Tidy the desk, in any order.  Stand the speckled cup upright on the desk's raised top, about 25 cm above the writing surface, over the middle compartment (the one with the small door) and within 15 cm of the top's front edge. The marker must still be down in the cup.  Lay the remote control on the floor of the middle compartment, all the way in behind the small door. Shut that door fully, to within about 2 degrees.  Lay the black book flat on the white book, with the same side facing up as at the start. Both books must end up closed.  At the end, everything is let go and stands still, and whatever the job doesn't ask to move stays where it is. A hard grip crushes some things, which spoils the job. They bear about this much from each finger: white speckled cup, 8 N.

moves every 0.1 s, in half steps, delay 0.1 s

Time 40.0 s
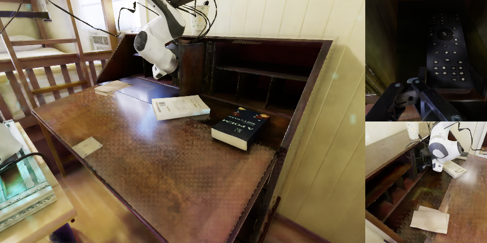C529 R515567472557560556570501428059e412453399

R514502513492504502490
R513502509494504501490
R513502509494504501490
R510504506494504501490e484522527
R509506504494504500490e482522527
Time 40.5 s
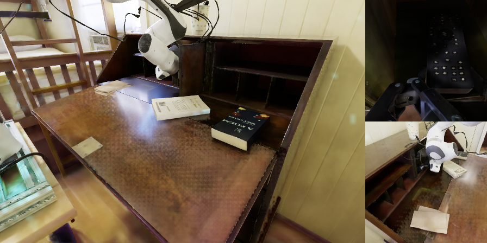C529 R517569475557560556569501428059e412457402

R507504502494502500490
R503506503494502500490
R502508501494502501490
R500508500494502501490
R498508500494502501490e483514521
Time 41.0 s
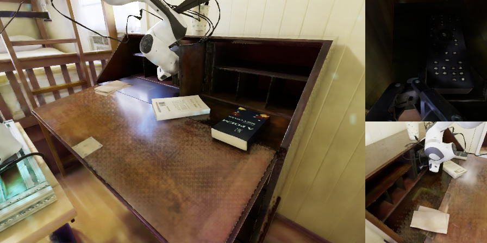C529 R519569476558560555569501427059e412459404

R498508499494502501490e483512521
R496508499494502501490
R495508497494502501490
R495508497495502503490
R495508497495502503490
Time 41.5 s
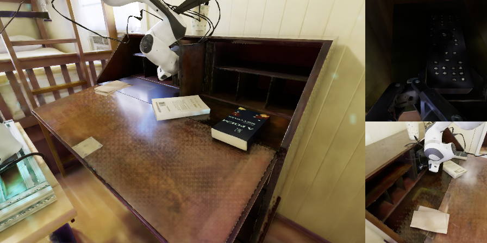C529 R520569476558560555569500427059e411460405

R495508497495502503490
R493508498494502501490
R493508498494502501490
R493508498494502501514
R495506497494502501511
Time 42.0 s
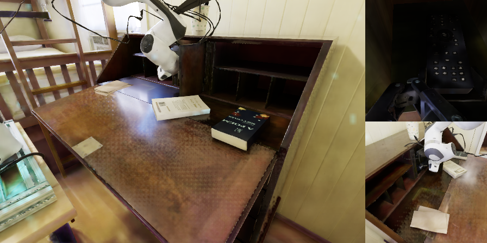C529 R520569476558560555569501427059e411460405

R496504499494502501511
R498500499
R495490497
R492484494
R479480481
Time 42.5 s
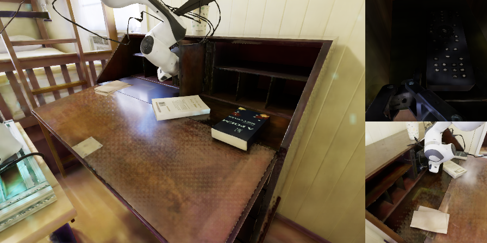C529 R519571476558561555569500427070e411460405

R465476470
R445472454e440442501
R429464442499500502500e430424493
R413456436499498502500
R402450430500496502500
R410452439
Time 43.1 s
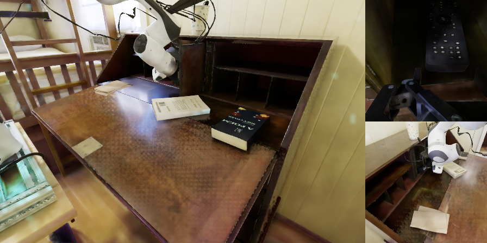C529 R513570470557562554569498428070e405455406

R411448434500496502500
R410446430
R411444428500494502500
R410440424502494501500
R409438420502494501500e441406422
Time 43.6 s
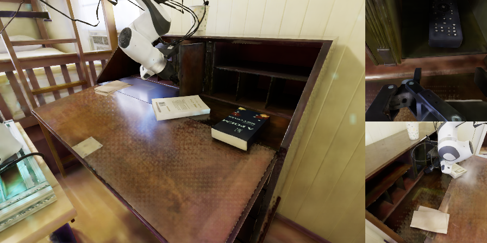C529 R501565460556562554571498429070e397443400

R408436416502494501500e441408414
R421448434502494501500
R422452431503492503500
R429454423503492503500
R431452415503490503500
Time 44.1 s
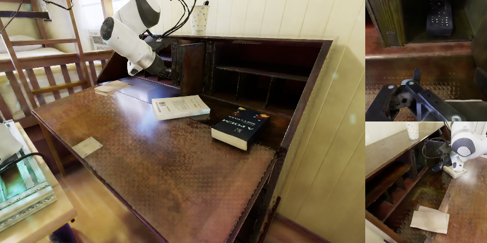C529 R492557449555562556572498431070e391432390

R447452406503490503500
R460454401503490503500
R469462413503492503500
R498468426505494503500
R521472437505496503500
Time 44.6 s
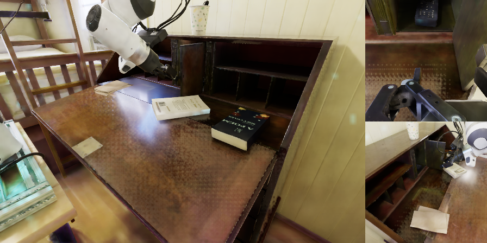C529 R490551433554562557574497433070e390424378

R537478468
R544482493503500505500
R529486532501498506500
R515492558500498506500
R486500574498496507500
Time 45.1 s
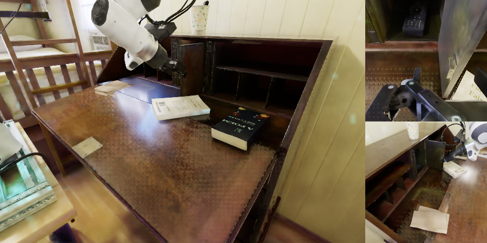C529 R498546431553560560576498435070e392423375

R464504575496494507500
R451506575494492508500
R446502578493492506500
R458502554495494505500
R465502558495494505500
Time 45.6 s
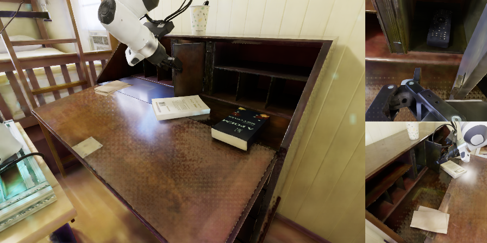C529 R493545446548560565581499441070e391425379

R473504563495494505500
R478506551493496506500
R485508562493492504500
R491508570493490504500
R497508552493494504500
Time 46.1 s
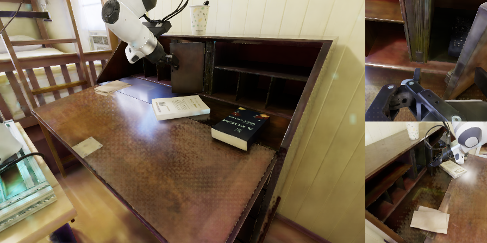C529 R489544459543559568585499447070e390427383

R506508556493494504500
R512508557493496504500
R513506542493498504500
R519508541495500503500
R522508536495502503500
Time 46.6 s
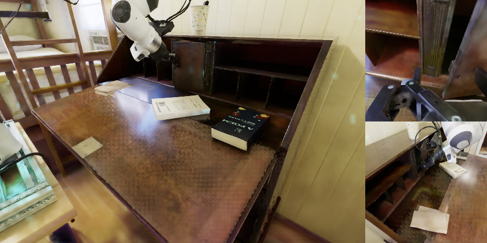C529 R489545470539560570588499452070e391431389

R521506526495502503500
R522504523495502503500e515518517
R523502519495504503500
R522502515494504501500
R521500511494506501500
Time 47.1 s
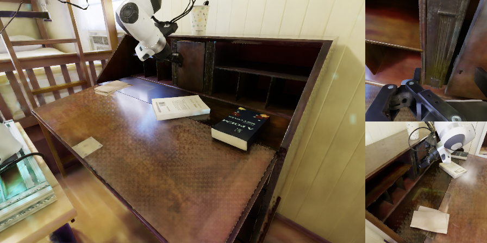C529 R492545476537560571589500453070e392434393

R519500510494506501500
R517500510494506501500
R517500508494504501500
R519498512494504501500
R522496515
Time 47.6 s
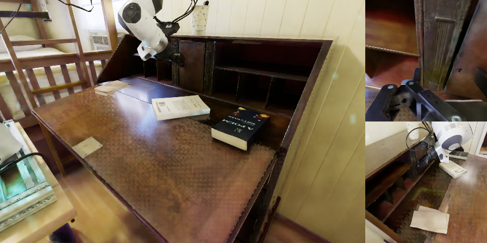C529 R494546478538561570588500453070e393435394

R522496515
R522496515
R522496515
R522496515
R520496515
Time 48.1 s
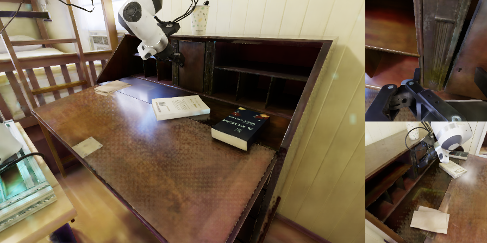C529 R494546478537562569588500452070e393435394

R520496515
R520496515
R520496515
R516496506
R510494498
R499496471
R490496445
R500496413494504501500
R508492386493504504500
R529486371491506506500
R544482365492504508500
R554484364491506513500
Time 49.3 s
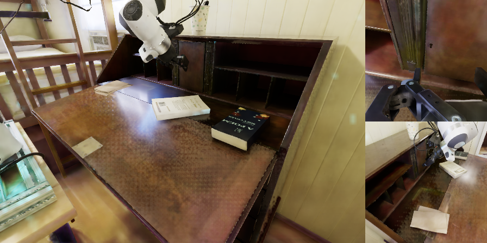C529 R500548463540566564586497450070e395434391

R557486368491506515500
R555490370491508515500
R554494374491508515500
R555496378489508515500
R560498381489508515500e529498468
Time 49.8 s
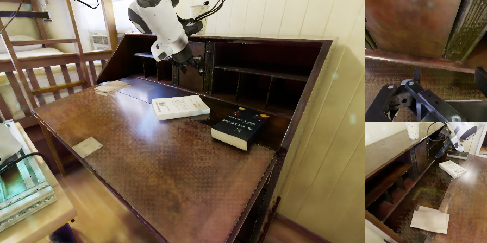C529 R515548438538572558585498447070e401433385

R573504390487510514500e539512482
R588506401487510514500
R604512413485510514495
R616518423483510513495
R626524426483512513495
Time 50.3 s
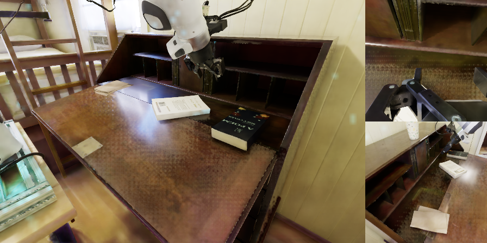C529 R530548417535578551582500443067e409436381

R630526427481512513500
R634526426481510513500
R638524425481510513500
R636522428480510511500
R632522429480510511500
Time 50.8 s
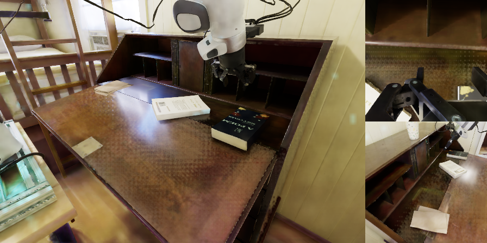C529 R551552402531585542579501439064e423449383

R610522447482510509500
R591522460485508506500
R561516482488506503500
R538508496490504502500
R523496502492502502500
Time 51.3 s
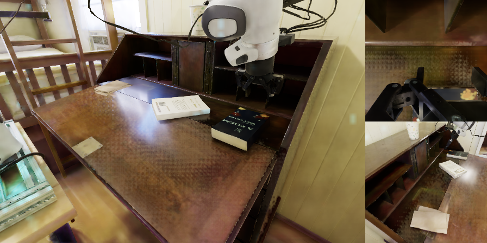C529 R567558392529589536577501436064e435464380

R516486504494502501500
R513480501494502501500
R510480498
R510480498496504501500
R508482498496504501500
